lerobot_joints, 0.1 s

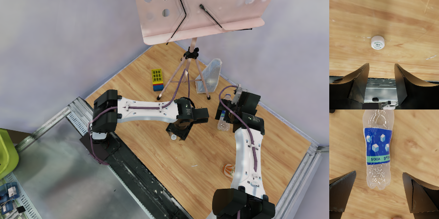R joints 23 132 120 -45 4 -8, 516 -105 96, 52 14 -84, 46 -87 15, 85. L joints -41 117 96 -66 3 -55, 267 27 76, 0 -7 -100, 24 -97 7, 46. Camera 151 -2 750, 24 23 -94, 69 -73 0
{"right_j1.pos": 23.2, "right_j2.pos": 132.4, "right_j3.pos": 119.8, "right_j4.pos": -45.0, "right_j5.pos": 4.2, "right_j6.pos": -8.1, "right_grip.pos": 99, "left_j1.pos": -41.3, "left_j2.pos": 117.3, "left_j3.pos": 95.8, "left_j4.pos": -65.8, "left_j5.pos": 2.7, "left_j6.pos": -54.6, "left_grip.pos": 53}

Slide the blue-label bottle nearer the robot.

{"right_j1.pos": 22.9, "right_j2.pos": 135.8, "right_j3.pos": 125.3, "right_j4.pos": -43.3, "right_j5.pos": 3.9, "right_j6.pos": -8.3, "right_grip.pos": 100, "left_j1.pos": -42.2, "left_j2.pos": 118.9, "left_j3.pos": 92.9, "left_j4.pos": -64.9, "left_j5.pos": -0.3, "left_j6.pos": -56.0, "left_grip.pos": 55}
